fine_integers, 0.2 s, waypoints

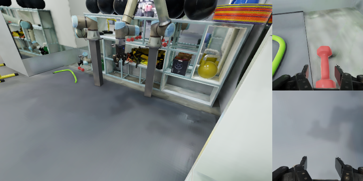R -450 -169 528, 0 0 -100, 90 -43 0, 59. L 331 911 111, 26 62 -74, 92 -38 0, 55. Camera -1374 -565 890, 83 22 -52, 29 -96 6
-45009,-16933,52843,-26534,-16793,1,5948,33087,91126,11058,-21710,-14500,-8419,5508

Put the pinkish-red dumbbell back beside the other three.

-44996,-16910,52829,-26537,-16814,2,5954,33701,91704,10328,-21707,-14501,-8458,5539
